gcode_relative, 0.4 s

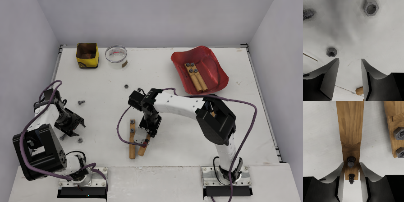R 223 11 56, -16 8 -98, 35 94 2, 26. L 204 349 54, 15 -1 -99, 83 -54 14, 42. Camera -164 18 978, 49 0 -87, -1 -100 0

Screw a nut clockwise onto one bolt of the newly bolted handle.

T1 G91 G1 X-5.2 Y-0.3 Z-19.9 A-0.6 B-0.4 C2.7 S0.0
T2 G91 G1 X-8.5 Y0.5 Z-4.4 A0.1 B2.2 C0.5 S43.1
